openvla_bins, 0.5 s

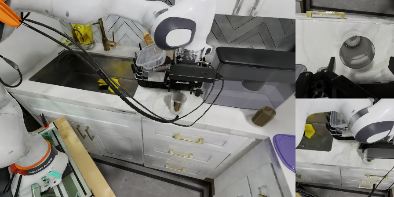R 138 -28 609, 0 68 73, -98 -13 12, 86. Camera 782, 0 -68 -73

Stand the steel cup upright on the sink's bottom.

131 155 158 128 128 128 249
